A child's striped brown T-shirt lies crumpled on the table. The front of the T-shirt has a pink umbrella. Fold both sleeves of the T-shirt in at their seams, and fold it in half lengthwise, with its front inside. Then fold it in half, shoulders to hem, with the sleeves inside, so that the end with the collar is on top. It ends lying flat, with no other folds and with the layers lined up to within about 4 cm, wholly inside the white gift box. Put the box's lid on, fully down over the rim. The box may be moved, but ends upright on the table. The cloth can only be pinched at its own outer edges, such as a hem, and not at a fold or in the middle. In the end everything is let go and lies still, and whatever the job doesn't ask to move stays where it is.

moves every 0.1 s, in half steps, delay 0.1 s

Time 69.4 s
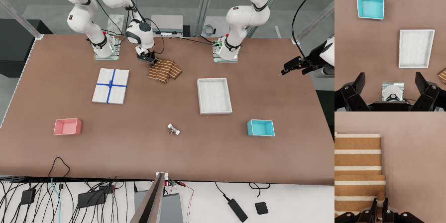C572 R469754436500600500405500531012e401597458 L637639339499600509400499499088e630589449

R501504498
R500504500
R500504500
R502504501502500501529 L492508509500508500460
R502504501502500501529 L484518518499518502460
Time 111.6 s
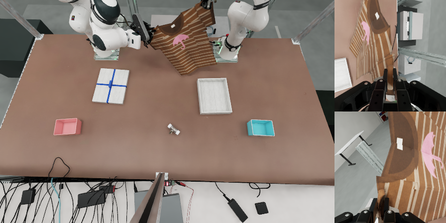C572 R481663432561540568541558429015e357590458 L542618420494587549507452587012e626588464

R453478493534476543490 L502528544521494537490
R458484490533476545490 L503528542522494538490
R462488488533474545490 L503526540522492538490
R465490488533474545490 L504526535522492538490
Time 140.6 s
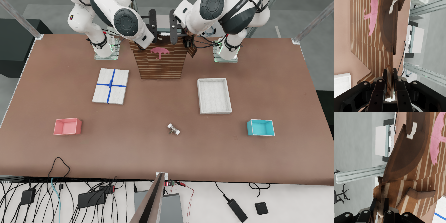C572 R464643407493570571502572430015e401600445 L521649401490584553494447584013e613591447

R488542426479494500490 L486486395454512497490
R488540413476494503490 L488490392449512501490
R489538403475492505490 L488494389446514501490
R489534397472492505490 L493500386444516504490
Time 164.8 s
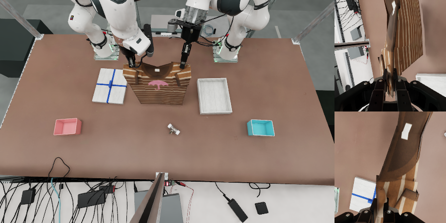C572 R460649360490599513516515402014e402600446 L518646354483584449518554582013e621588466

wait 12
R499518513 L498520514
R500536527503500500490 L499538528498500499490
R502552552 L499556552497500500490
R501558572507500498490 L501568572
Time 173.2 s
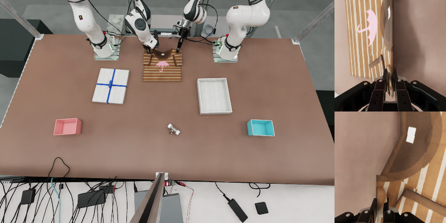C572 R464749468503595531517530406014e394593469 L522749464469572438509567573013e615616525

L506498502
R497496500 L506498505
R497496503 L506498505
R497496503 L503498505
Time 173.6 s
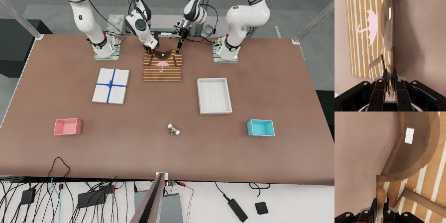C572 R464749467503595531516530406014e395593469 L522749463469572438509568573013e615617525

R496496505 L503498505
R496496505 L503498505
R497496503 L505498504
R497496503 L505498504
R499496502 L504498501
R499496502 L503500503
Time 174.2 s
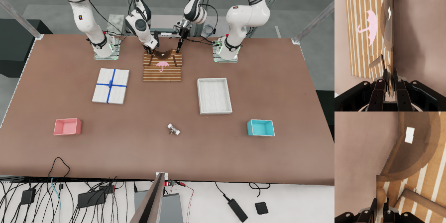C572 R464749468503595531516530406014e395593469 L522749463468572438509568573013e615617525

R499496502 L503500503
R499496502
R499496502
R499496502
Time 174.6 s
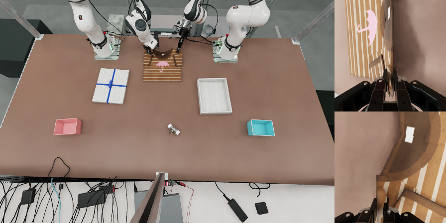C572 R464749468503595531517530406014e395593469 L523749464468572439509567574013e615616525

R499496502
hold
hold
hold
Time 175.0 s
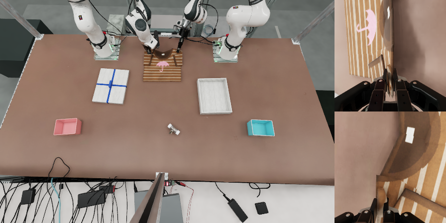C572 R464748468503595531517531406014e394593469 L523749464469573439509566574013e615615524

hold
hold
hold
hold
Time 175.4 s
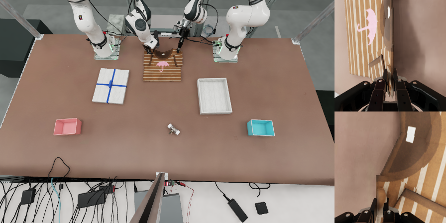C572 R464748468503595532517531406014e394593469 L523749464469573439509567574013e615615524

hold
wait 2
R502478486 L498478487
R500456473499500502490 L497454476501500498490
R498416453499500504490 L497416455503500497490
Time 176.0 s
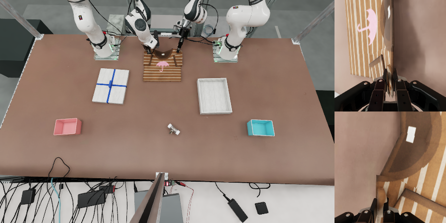C572 R464748467503595531517530406014e392592468 L523748463469572438509567574013e616614523

R497382439498504506490 L505388443505500494490
R500358433499506504490 L516376439509500492490
R501346429500506503490 L523376440512500489490
R501344429497504503490 L524382444514502491490
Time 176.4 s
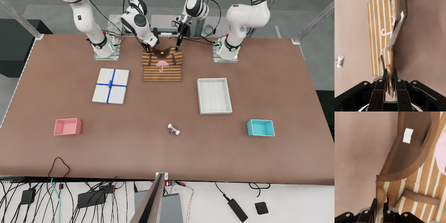C572 R463733459500595531518530406014e379590462 L519729452470571437509568573013e622606515

R501348426495504503490 L519382448514502493490
R502354425490504505490 L509376450511502496490
R502360425488504505490 L501364450509502502490
R503362423488504505490 L495354451507502504490
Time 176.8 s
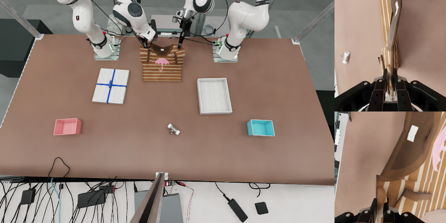C572 R463710449501595531518531407014e361589459 L523712441475578442512562578013e634596499

R503362423486504507490 L489340445503502508490
R503362423486504507490 L486322443499500510490
R505402443486504507490 L487356463497500513490
R507402443486506507490 L489352464498500511490e570518502
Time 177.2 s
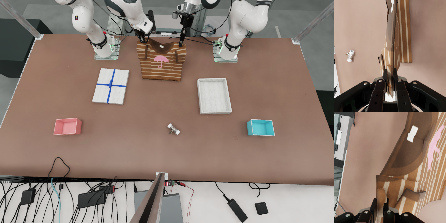C572 R462690439502596529519529406014e353590459 L523695431477581447514557581013e643594492

R506398439485504508490 L490348462498500511490e562516499
R506380429485504508490 L491330452499500510490
R507406443486506509490 L491360468499500510490
R508404433486504507490 L490358460501500511490
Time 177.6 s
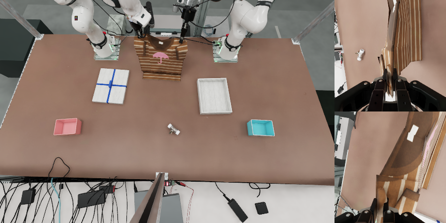C572 R461674432502596527519526405014e351590459 L522678422477582447514557581013e648594490

R509402423485504508490 L491358452502500510490
R509414410485502508490 L492366440502500510490
R512426401485502508490 L490378433502500510490
R514446396486500509490 L485394432502500510490
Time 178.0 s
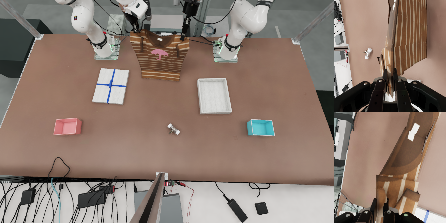C572 R460659423503597524517523404014e351590459 L522664413476582448513555582013e650594488

R518470412488500511490 L482420450501500508490
R519486408487500512490 L478436443499500507490
R520494401487500512490 L476446434499500507490
R518496391487498512490 L474448417499500507490
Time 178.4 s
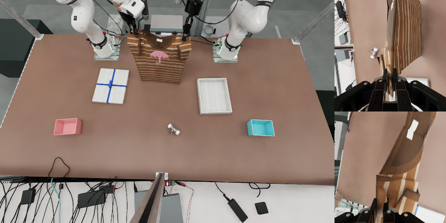C572 R459652412504597522517521404014e355590459 L523656403476583449513554583013e649593485

R517496404488498514490 L474450427498500509490
R517498401488500514490 L470452421496502510490
R519502399487500512490 L467454419495502509490
R519504392488500511490 L468454409495502509490
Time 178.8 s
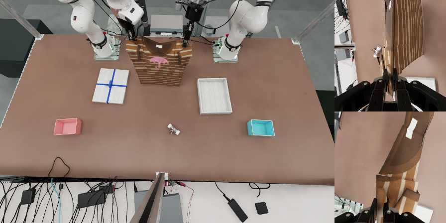C572 R458651400503598519517519403014e362589458 L523655392477584451513553584013e644591481

R519504408489500512490 L472452423494500510490
R520504406491500511490 L472452417494500510490
R523504406491500511490 L470452413492500509490
R524502399492498509490 L471450403492502509490
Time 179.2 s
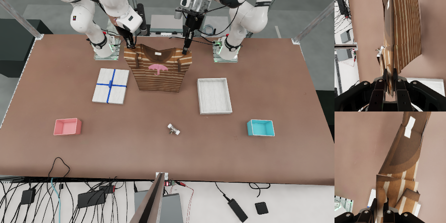C572 R457651387502599515517515403014e369589456 L523655380476584451513552584013e639589476

R528504416493500508490 L470450418492502509490
R530504414493500508490 L471450414492502509490
R531504410493500508490 L470450413492500509490
R530504402493500508490 L471448403492500509490
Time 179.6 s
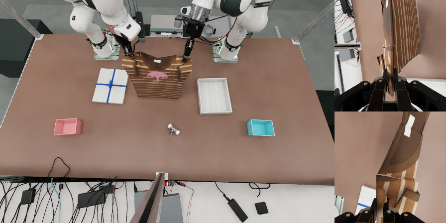C572 R456651375501599513517512402013e377590454 L522655368476584451513552584013e634588470

R530504414495500506490 L470448418494500510490
R531508416495500509490 L469448420494500510490
R532508424495498509490 L468448427494502510490
R533508428495498509490 L468448433494502510490
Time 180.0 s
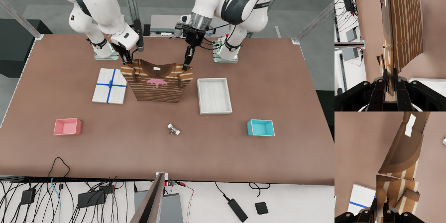C572 R456651363502599511517511402013e385593451 L522655356477584451513553584013e629588465

R531508434493498508490 L470446440495502512490
R531510443493498508490 L471448448495500512490
R532510457496498507490 L472446459495500512490
R532510467498498506490 L474446466495500512490
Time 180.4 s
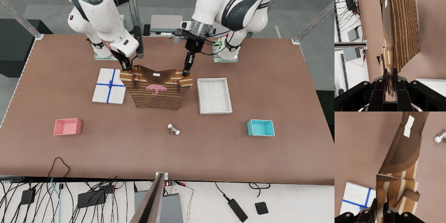C572 R456650355501600509517509402013e392595448 L521655348477584451514553584013e625588460

R532510469498498506490 L474446472495500512490
R529510470498498506490 L475446473494500510490
R529512470498500506490 L475448473494500510490
R529512470496500507490 L475448473494502510490
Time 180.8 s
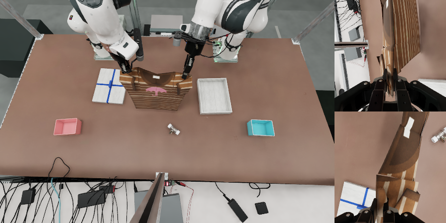C572 R456650352501600509517509402013e395597446 L521655345477584451514553584013e623588458

R531514471496498507490 L475448473495502512490
R532516478498498506490 L476448479495500512490
R533516484498498506490 L478446483494500513490
R532516488499498507490 L477446490492500512490
